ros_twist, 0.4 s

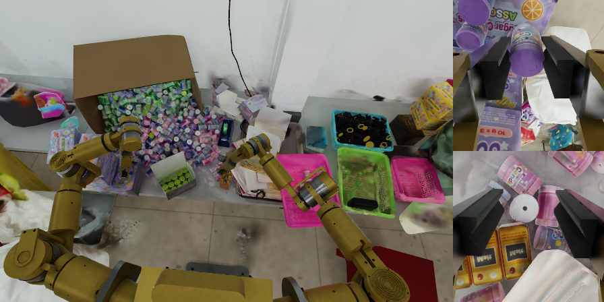R 565 25 74, 25 30 -92, 94 -31 16, 44. L 420 456 191, -12 35 -93, -94 -35 0, 26. Camera -6 -38 1243, 49 3 -87, 9 -100 2

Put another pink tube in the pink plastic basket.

right_twist: {linear: {x: -0.004, y: 0.000, z: -0.052}, angular: {x: -0.03, y: 0.00, z: 0.00}}
right_gripper: {position: 0.044}
left_twist: {linear: {x: 0.007, y: -0.001, z: -0.084}, angular: {x: -0.07, y: -0.04, z: 0.00}}
left_gripper: {position: 0.000}
